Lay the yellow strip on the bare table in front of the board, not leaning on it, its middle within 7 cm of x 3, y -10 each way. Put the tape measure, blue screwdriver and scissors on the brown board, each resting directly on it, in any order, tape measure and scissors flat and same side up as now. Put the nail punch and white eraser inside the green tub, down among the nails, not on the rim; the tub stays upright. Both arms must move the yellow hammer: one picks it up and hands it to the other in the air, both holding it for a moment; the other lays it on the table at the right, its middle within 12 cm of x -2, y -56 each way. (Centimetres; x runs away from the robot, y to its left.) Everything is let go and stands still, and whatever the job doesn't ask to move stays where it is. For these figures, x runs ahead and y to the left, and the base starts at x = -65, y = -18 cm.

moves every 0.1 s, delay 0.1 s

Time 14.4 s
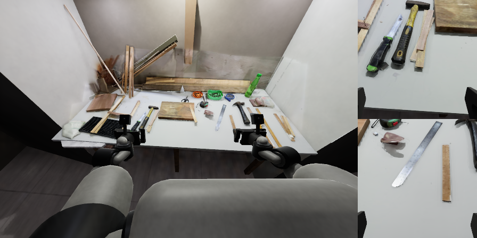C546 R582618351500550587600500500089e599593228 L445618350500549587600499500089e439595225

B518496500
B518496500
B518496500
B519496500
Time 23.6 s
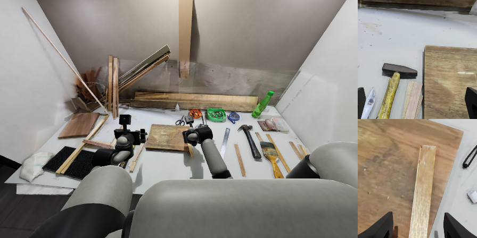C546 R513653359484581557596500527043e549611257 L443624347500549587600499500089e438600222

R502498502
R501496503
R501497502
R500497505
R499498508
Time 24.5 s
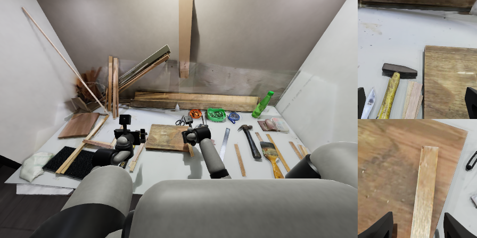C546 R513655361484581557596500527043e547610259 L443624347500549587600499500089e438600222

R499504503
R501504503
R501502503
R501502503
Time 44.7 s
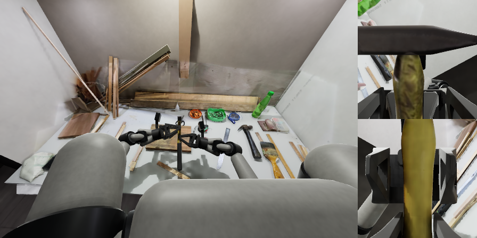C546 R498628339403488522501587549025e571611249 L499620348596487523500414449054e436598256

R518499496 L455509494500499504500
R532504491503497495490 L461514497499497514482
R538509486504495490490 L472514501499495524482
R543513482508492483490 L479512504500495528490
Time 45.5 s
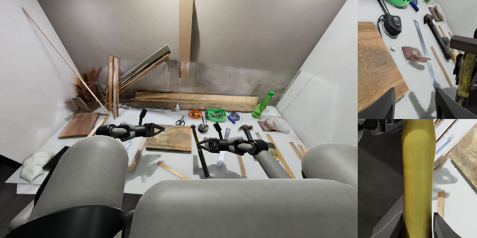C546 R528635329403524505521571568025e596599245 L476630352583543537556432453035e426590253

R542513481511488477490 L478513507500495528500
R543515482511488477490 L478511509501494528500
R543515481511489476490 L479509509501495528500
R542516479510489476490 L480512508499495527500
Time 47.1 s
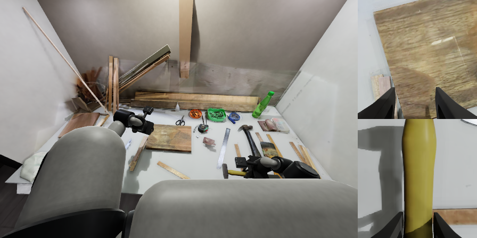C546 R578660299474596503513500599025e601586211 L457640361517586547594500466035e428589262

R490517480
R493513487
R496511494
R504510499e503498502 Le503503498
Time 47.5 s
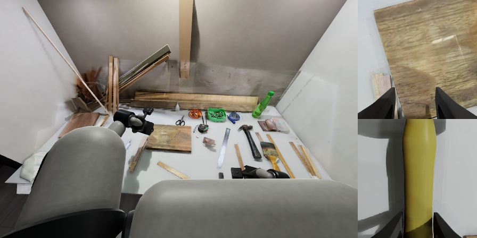C546 R574664295472596504514499599025e586596203 L457640361517587547594500466035e429590262

R504512500e507497504 Le503503498
R504508499 L503498500
R503503500 L500497500
R503500501 L500497501
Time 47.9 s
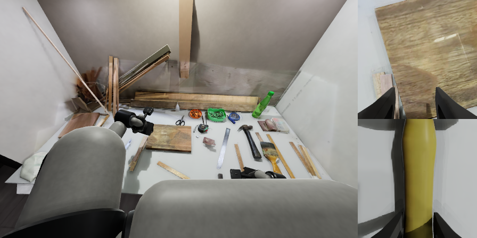C546 R574668294472596504514500599025e586596203 L456641361516587547594501467035e429590262

R504500501 L500498500
R503500500
R503500500
R503500500 L500498501
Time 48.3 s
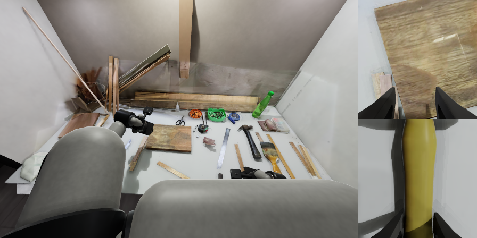C546 R575667295473596504514499599025e587596203 L456641361517587547594500466035e429590262

L500498501
hold
hold
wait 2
R500499500500500500518
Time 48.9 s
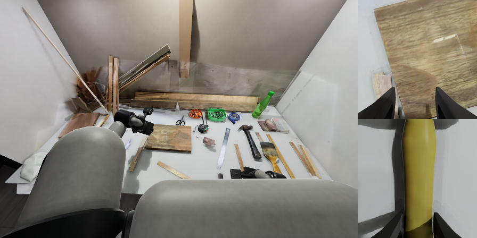C546 R575667295474596504514499599025e587596203 L456641361517587547594500466035e429590262

R500499500500500500518
R500499500500500500516
hold
hold
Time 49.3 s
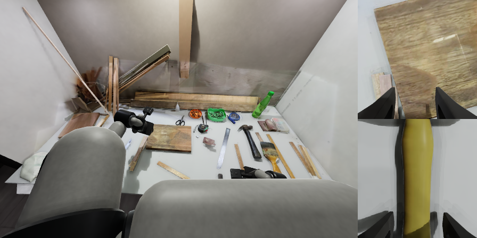C546 R575667295474596505514499599041e587596204 L457641361517587547594500466035e429590262

R499499498
hold
R500491501
R500483504
R501471511500502501500
R501470515501502504500
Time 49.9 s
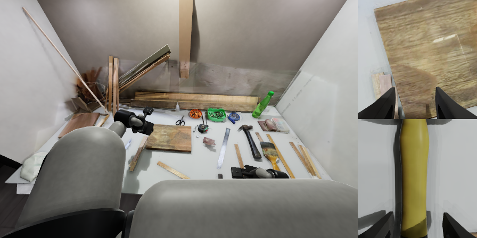C546 R575663296473596503513501599041e582598205 L456640361516587547594500466035e429590262

R502475517503503504500
R502486510502503502500e450519516
R500494503e470509509
R500497501
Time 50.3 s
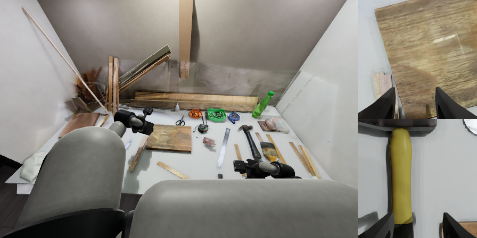C546 R575657300470595506516499599041e566606208 L456641361516587547594500466035e429590262

R501498500
R501498499
R500498499
R501498499
R501498500
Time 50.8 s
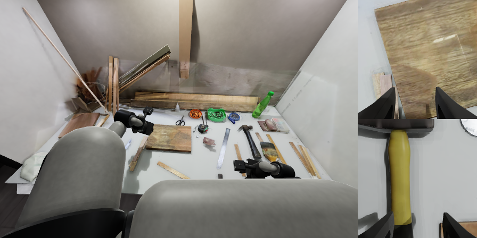C546 R575657300470595506516499599041e564607209 L456641361516587547594500466035e429590262

R501498500
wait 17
R501495507501502501500
R501491514501504503500
R503485525502508507500e520500513
R504481532503510509500e522501519
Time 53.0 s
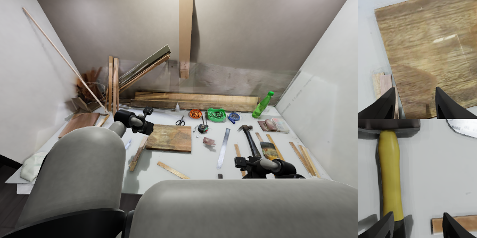C546 R576653307465593511524498597041e567608214 L456641361516587547594500466035e429590262

R508478539504512510500
R508476544505514511500
R508475547505515512500e517502532
R506474547505514512500e519500531
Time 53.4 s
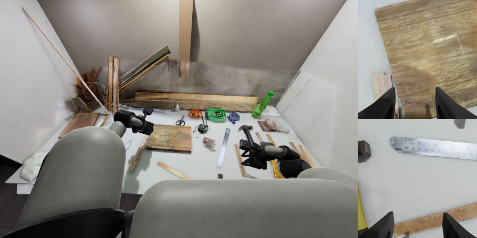C546 R579644322455586523541497591041e572610223 L456641361516587547594500466035e429590262

R507477542505513510500
R504478539504511510500
R503485529503509508500e516495518
R501488522503507506500e522492509
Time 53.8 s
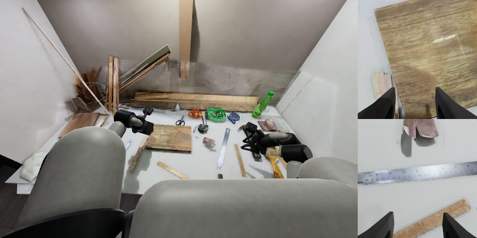C546 R581635338448578536555498583041e576610233 L456641361516587547594500466035e429590262

R502496509500503502500
R500502502
hold
hold
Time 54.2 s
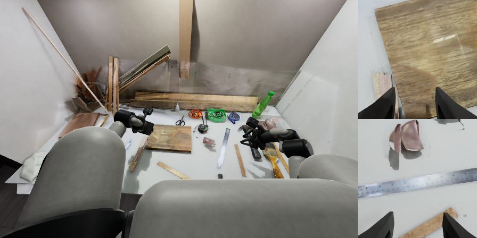C546 R582634340448577538557498582041e580609235 L456641361516587547594500466035e429590262

hold
hold
hold
hold
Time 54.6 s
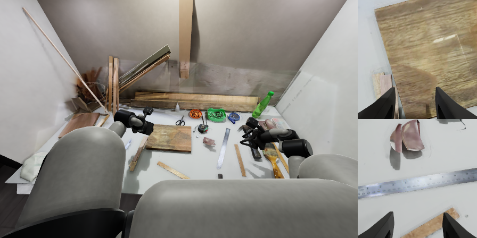C546 R581635340448577537557499582041e581609235 L456641361516587547594500466035e430590262

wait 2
B502495500
B503490500
B504485500
B504482500
B504481500
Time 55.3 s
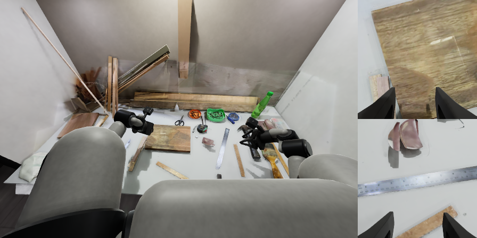C546 R583636340448577537558499582041e581610235 L458641362517587547594500466035e430591263

R501498499 B504481500
R501498499 B505481500
B505481500
R500498500 B505481500
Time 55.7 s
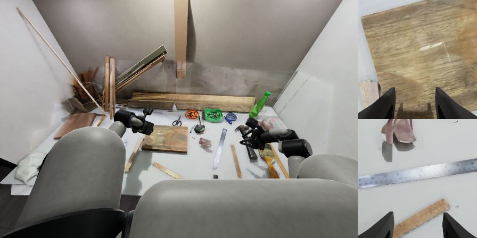C546 R585633340448577538558499582041e583607235 L460639362517587547594500466035e432589263

R500498500 B505481500
B504481500
B504481500
B504481500
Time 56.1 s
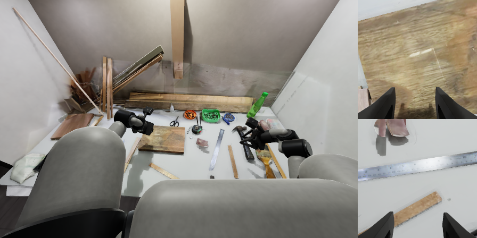C546 R584633339448577538558499581041e582607234 L460638361517587547594500465035e431588263

B505481500
B505481500
B505481500
B505481500
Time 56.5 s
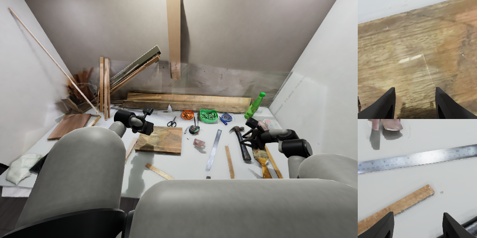C546 R585631343448577537557499582041e585605239 L460637364516587547594500467035e434587265

B505481500
B505481500
B504481500
B504481500
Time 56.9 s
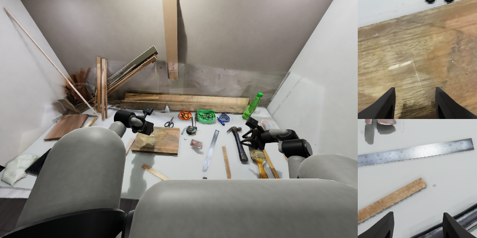C547 R582635339448577537557499582041e581609235 L457640360516587547594500467035e430590261

B504481500
B505481500
B505481500
B505481500
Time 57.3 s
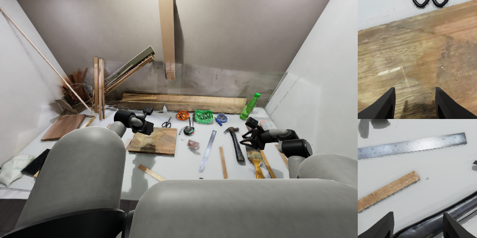C546 R582633345448577537558499582041e580607240 L457638367517587547594500466035e429588268

B505481500
B505481500
B505481500
B504481500
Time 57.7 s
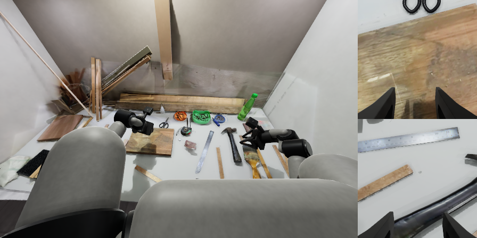C547 R585635338448577537557499582041e584609233 L460640359517587547594500466035e433590260

B504481500
B504481500
B505481500
B505481500
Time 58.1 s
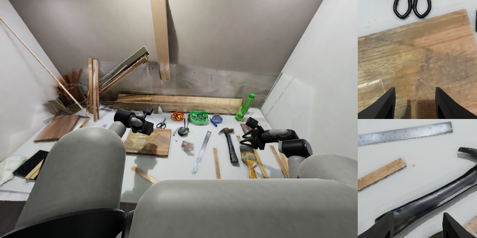C546 R584633344448577537558499582041e582607239 L459639365517587547594500466035e431588266

B505481500
B505481500
B505481500
B504481499
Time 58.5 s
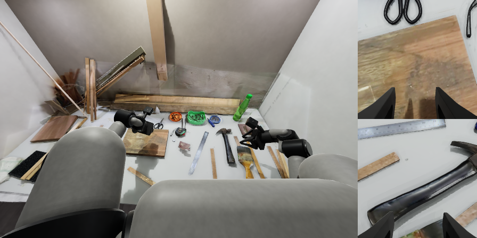C545 R582635347448577537557499582041e580609242 L457640368517587547594500466035e429590269

B508486500
B512490500
B516494500
B519497500
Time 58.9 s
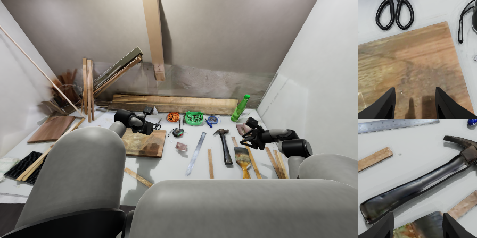C545 R586633341448577537558499582041e584607236 L461638362517587547594500466035e434588263

B519498500
B519497500
B519497500
B519497500
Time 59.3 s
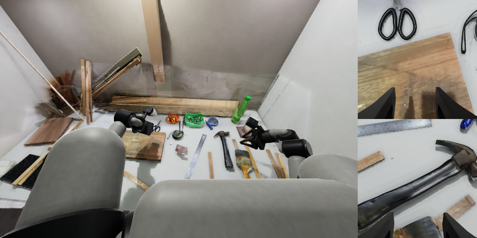C546 R583633341448577537557499582041e581607236 L458638362517587547594500466035e430588263

B519497500
B519497500
B519497500
B519497500
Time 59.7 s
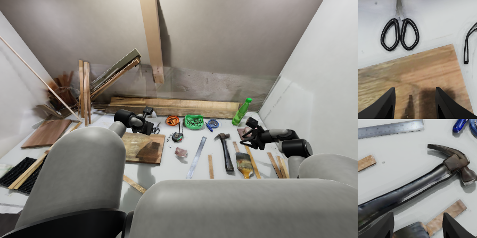C546 R583635339448577537557499582041e581609235 L458640360517587547594500466035e431590261

B519497500
B518497500
B518497500
B518498500
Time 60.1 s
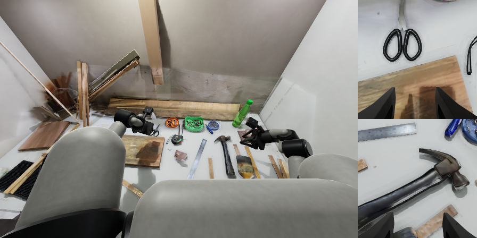C546 R583632342448577537558499582041e581606237 L458638364517587547594500466035e430587265

B519498500
B519498500
B519497500
B519497500
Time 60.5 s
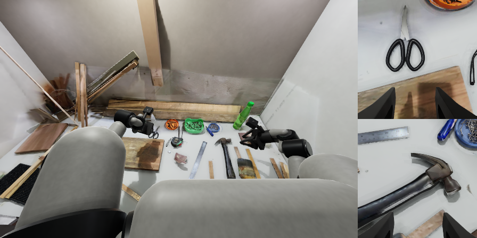C546 R581635339448577537557499582041e580609234 L456641359516587547594500467035e429590260

B519497500
B519497500
B519497500
B519497500
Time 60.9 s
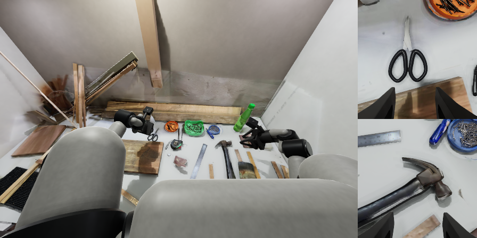C546 R583632344448577537557499582041e582606239 L458638364516587547594500466035e431588265

B518497500
B518497500
B518497500
B519497500
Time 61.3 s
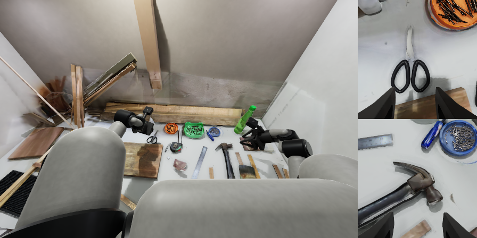C546 R583632340448577538558499581041e581606235 L458637362517587547594500466035e431587263

B519497500
B519497500
B519497500
B514498500
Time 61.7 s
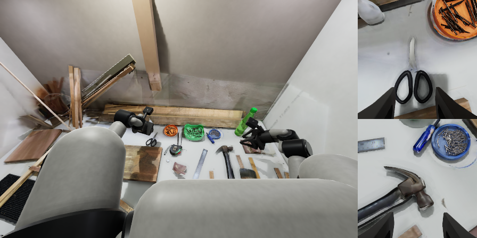C546 R585630339448577537557499582041e584604234 L460635360517587547594500466035e433585261

B509498500
hold
hold
hold
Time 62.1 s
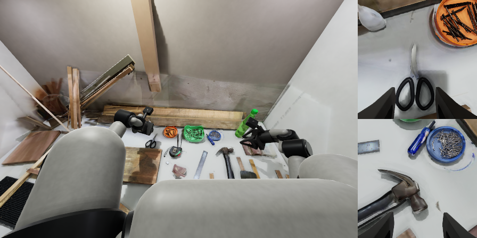C546 R577634342448577537558499582041e576608237 L453640364517587547594500466035e425589265

hold
L499505496496500501540
L497510493493500503540
L495522488486500505539
L493529486482500507519
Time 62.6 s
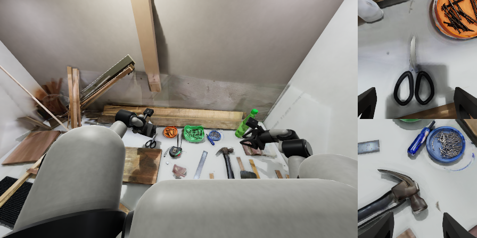C546 R577634342448577537558499582041e576608237 L451645360514592537594500466080e426588269

L494528489481500507508
L497523493481501507500
L499516499485501506500
L501510503490500504500
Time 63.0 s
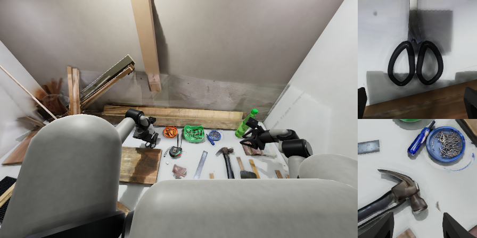C546 R577634342448577537558499582041e576608237 L449658356504599511594500465087e430585278

L502503504496500501500
L502499501e499490507
Le497492503
L496498501
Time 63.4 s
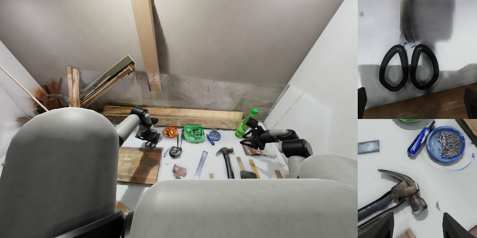C546 R577634342448577537558499582041e576608237 L452659356505600506594497465087e432582283

L493498501
L494498501
L497498501
L498498501
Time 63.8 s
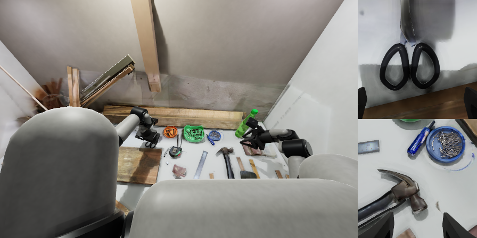C546 R577634342448577537558499582041e576608237 L450659356504600507594499465087e432581284

L499498501
hold
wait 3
L500502500500499500500
L499505500500497500500
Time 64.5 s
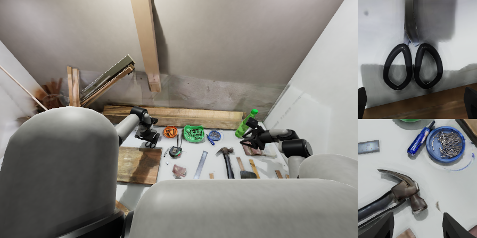C546 R577634342448577537558499582041e576608237 L450659356503600507594500465087e432581284

L499505500
L503505500
L505508498
L505507498499499499500
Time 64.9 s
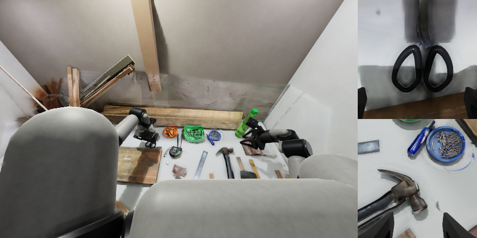C546 R577634342448577537558499582041e576608237 L447660357502600508595501469087e432582284

L505507497e501494504
L506508498e501493505
L503505499
L499503502
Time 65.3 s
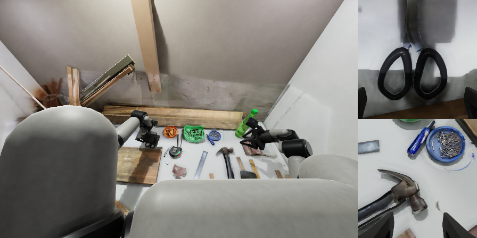C546 R577634342448577537558499582041e576608237 L449664356503600506595499469087e433581285

L502504501
L503506499
L507507498
L507507498
